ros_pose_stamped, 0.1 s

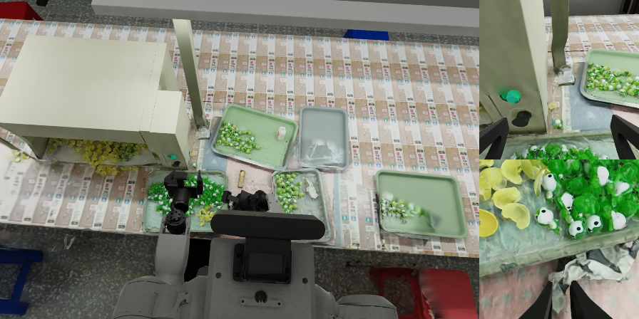R 380 70 20, 8 50 -86, 98 -18 -1, 15. L 453 252 194, 95 0 -31, 0 -100 -2, 89. Camera 40 46 1297, 40 1 -92, 7 -100 2
right_pose: {position: {x: 0.3798, y: 0.0699, z: 0.0204}, orientation: {x: -0.740, y: -0.619, z: -0.200, w: 0.171}}
right_gripper: {position: 0.0145}
left_pose: {position: {x: 0.4531, y: 0.2523, z: 0.1941}, orientation: {x: -0.810, y: 0.005, z: -0.586, w: 0.006}}
left_gripper: {position: 0.0892}

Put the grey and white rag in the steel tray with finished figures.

right_pose: {position: {x: 0.3808, y: 0.0680, z: 0.0196}, orientation: {x: -0.742, y: -0.618, z: -0.197, w: 0.173}}
right_gripper: {position: 0.0000}
left_pose: {position: {x: 0.4532, y: 0.2523, z: 0.1942}, orientation: {x: -0.810, y: 0.005, z: -0.586, w: 0.006}}
